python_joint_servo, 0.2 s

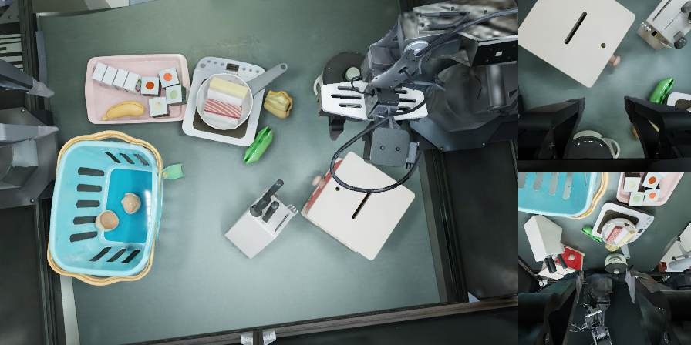R joints 3 -49 34 -3 66 3, -5 -231 305, -1 63 -78, -100 -2 0, 42. L joints -3 -20 36 24 68 -93, 63 201 181, 37 -14 -92, -16 -98 8, 46. Camera 143 36 774, -6 1 -100, 13 99 0
right.servo_j([0.059, -0.854, 0.586, -0.046, 1.144, 0.057])
right.gripper.move(0.042)
left.servo_j([-0.050, -0.352, 0.624, 0.416, 1.192, -1.621])
left.gripper.move(0.046)

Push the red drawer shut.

right.gripper.move(0.044)
left.servo_j([-0.045, -0.506, 0.659, 0.321, 1.141, -1.208])
left.gripper.move(0.045)
